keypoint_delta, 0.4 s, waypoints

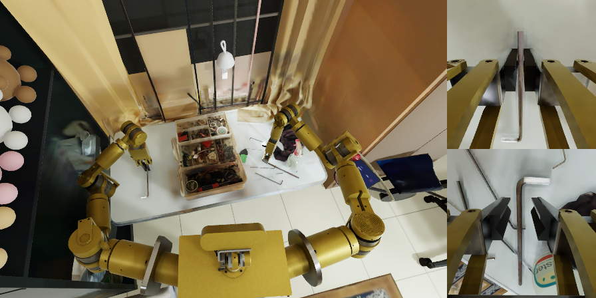R 251 1272 652, 1 100 0, 50 0 87, 26. L -429 1298 606, -3 100 -6, 98 4 17, 7. Camera 1322, 0 87 49, 100 0 0

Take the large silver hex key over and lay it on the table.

R499511499498500496503500504 L499500499522500504481499497
